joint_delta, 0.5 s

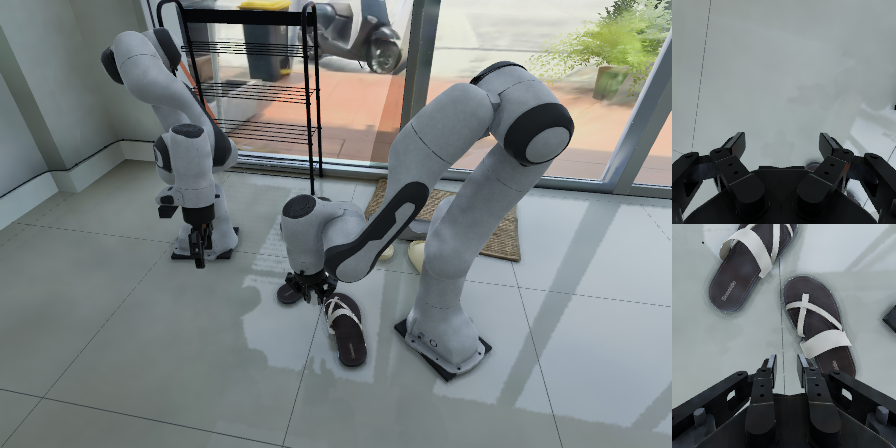R joints 36 -23 30 -165 4 140 62, -170 -117 145, 17 3 -99, 28 -96 2, 24. L joints -49 -42 -26 -164 -30 130 79, -254 161 237, -16 -4 -99, 82 54 -16, 85. Camera -754 -495 894, 71 38 -59, 48 -88 0

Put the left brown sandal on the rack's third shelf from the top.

R477523732471365535741561 L655546289492597594294500
